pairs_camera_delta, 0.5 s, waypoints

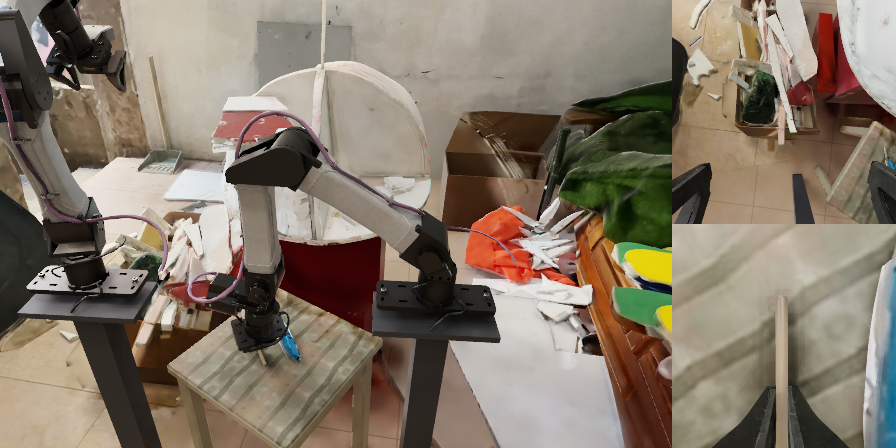R -171 265 1032, -16 62 77, 91 -22 36, 6. L -481 -281 960, 1 50 87, 100 4 -3, 90. Camera 1158, 0 -85 -52

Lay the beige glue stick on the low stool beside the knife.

R: position x=-3 y=-3 z=+3 rotation rx=+1.6 ry=-0.2 rz=+0.5 grip=-6 | L: position x=+0 y=+0 z=+0
